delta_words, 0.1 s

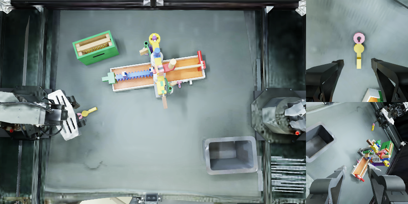R 287 381 -5, -68 73 0, -60 -56 58, 40. L -260 656 5, 1 100 0, -41 1 91, 47. Camera 717, 0 100 7, 100 0 0

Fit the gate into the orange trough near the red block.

R right 0 open 1 L left 4 down 2 away 2 ccw 1 tipleft 1 open 1
